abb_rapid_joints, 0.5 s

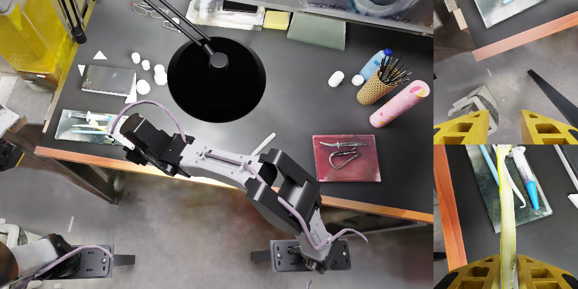R joints 59 123 86 -9 4 -10, 301 166 80, 41 56 -72, 88 -45 16, 11. L joints 32 81 70 -72 14 62, 240 415 169, 22 -14 -97, -50 -86 1, 23. Camera 1 -1 873, 34 -7 -94, -3 -100 7
T_ROB_R: MoveAbsJ [58.7,123.1,86.0,-8.9,3.9,-9.8], vmax, fine, tool0;
T_ROB_R: g_MoveTo 10.9;
T_ROB_L: MoveAbsJ [31.7,81.2,69.7,-72.2,13.8,61.6], vmax, fine, tool0;
T_ROB_L: g_MoveTo 23.3;

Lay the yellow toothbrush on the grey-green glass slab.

T_ROB_R: MoveAbsJ [57.2,142.9,117.1,-23.5,-6.2,-23.3], vmax, fine, tool0;
T_ROB_R: g_MoveTo 6.6;
T_ROB_L: g_MoveTo 22.9;
